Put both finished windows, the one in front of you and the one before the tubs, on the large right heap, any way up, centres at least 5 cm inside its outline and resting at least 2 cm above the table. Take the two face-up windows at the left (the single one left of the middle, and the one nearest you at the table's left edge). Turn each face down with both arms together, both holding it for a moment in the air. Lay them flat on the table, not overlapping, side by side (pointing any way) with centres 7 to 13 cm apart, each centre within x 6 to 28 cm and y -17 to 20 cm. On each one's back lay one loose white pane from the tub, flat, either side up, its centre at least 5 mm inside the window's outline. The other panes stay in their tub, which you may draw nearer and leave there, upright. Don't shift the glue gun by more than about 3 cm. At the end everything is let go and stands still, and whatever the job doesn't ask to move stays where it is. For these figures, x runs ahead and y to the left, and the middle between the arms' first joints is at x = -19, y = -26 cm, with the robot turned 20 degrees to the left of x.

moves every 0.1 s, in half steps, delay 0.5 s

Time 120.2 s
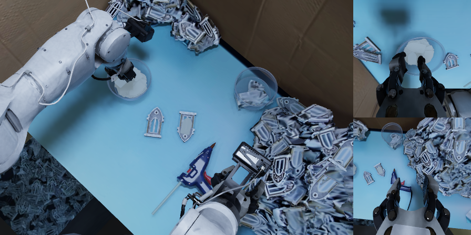C572 R539715289543570557579501439059e518702180 L468746361507599508576500436029e420659292

L497510497
L498510496
L499508498
L497504499
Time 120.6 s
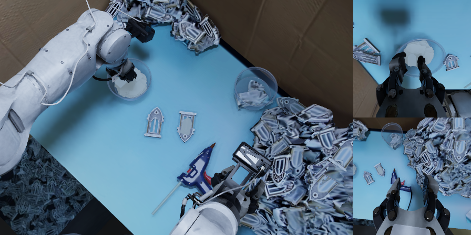C572 R539715289543570557579501439059e518702180 L468748361508599508576499435029e421660292

hold
hold
hold
hold
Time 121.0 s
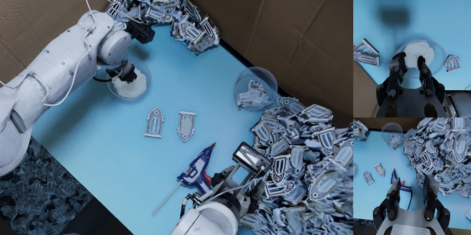C572 R539715289543570557579501439059e518702180 L468749361508599508576499436029e422660292

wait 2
L499502498500502500486
L499502498500502500486
L500502500500500500492
L502502499500500500493
L502502499500500500493
L500500500500500500493
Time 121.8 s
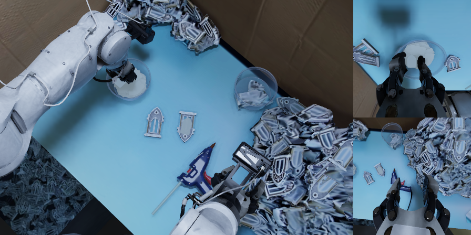C572 R539715289543570557579501439059e518702180 L468749361508599508576500435024e422660292

L500500500
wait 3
L502482499
L502462499
L506438498501498497490
L510424498501496497490
L527452476501486497490
L543482456501478497490
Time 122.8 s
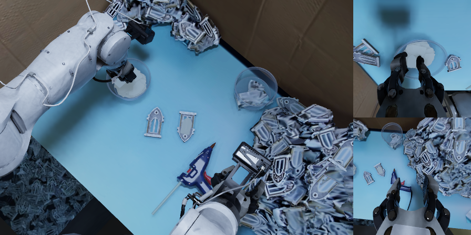C572 R539715289543570557579501439059e518702180 L468749360507599508576500435023e420659292

L542500444499480498490
L540502445499478498490
L542502444502476499490
L541502446502478499490
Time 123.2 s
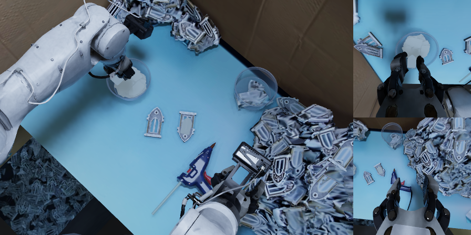C572 R539715289543570557579501439059e518702180 L469738358507599509580500440023e415658292

L543508446499480498490e506506498
L543516446499480498490e510508498
L538516452500482500490
L528510467499490498490
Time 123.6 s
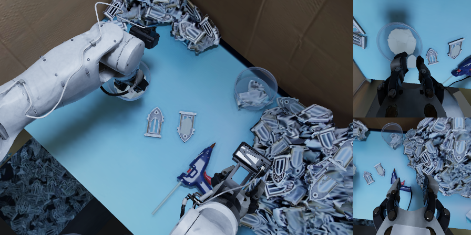C572 R539715289543570557579501439059e518702180 L476739348505599509589500454023e413660291

L517518482
L513526488
L511528489500498500490
L510524492
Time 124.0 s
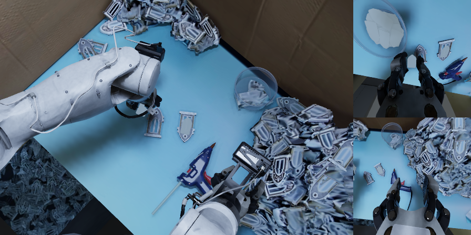C572 R539715289543570557579501439059e518702180 L483742337503599510596500471023e414663289

L507518495
L505514496
L506510498500498500490
L506508498
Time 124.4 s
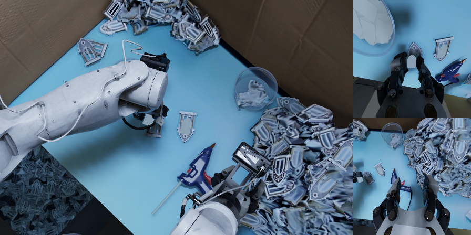C572 R539715289543570557579501439059e518702180 L486747333504599510596499472022e416666288

L506508498
L504508498
L506508498
L504504500
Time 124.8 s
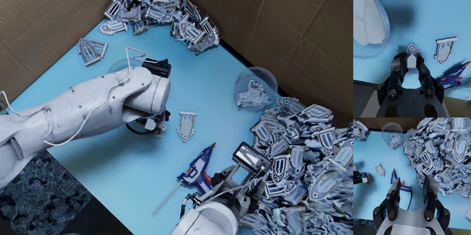C572 R539715289543570557579501439059e518702180 L487751332503599510596500473022e418668287

hold
L502496504
L502496504
L503496503501498497504
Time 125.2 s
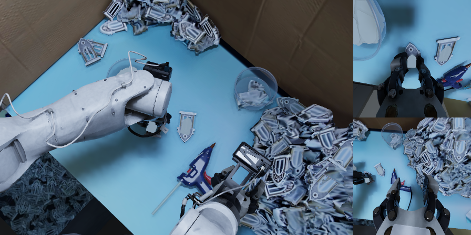C572 R539715289543570557579501439059e518702180 L487753331503599510596500474022e419669286

L503496503502498499490
L500498500500500500493
L500500500500500500493
L501500502500500500493
hold
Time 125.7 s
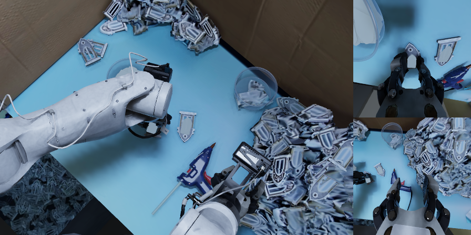C572 R539715289543570557579501439059e518702180 L488753331503599510597499474022e419669286

hold
hold
hold
hold
